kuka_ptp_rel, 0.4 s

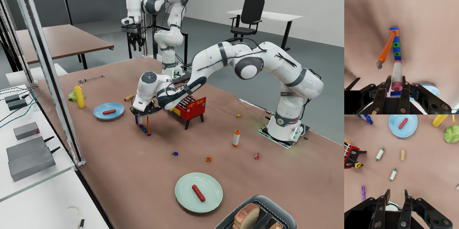R joints 19 -41 -7 -146 -4 107 -9, 334 -459 341, -1 0 -100, 42 -91 0, 36. L joints -30 56 -13 -68 -25 135 -101, 589 -60 97, -8 -50 -86, 99 -15 -1, 27. Camera 1126 908 806, -53 -65 -55, -78 63 0

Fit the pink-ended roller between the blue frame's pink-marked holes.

R: GRIP(35.9)
L: PTP_REL {A1 -0.01, A2 -0.05, A3 0.06, A4 -0.05, A5 0.02, A6 -0.07, A7 0.02}
L: GRIP(42.0)
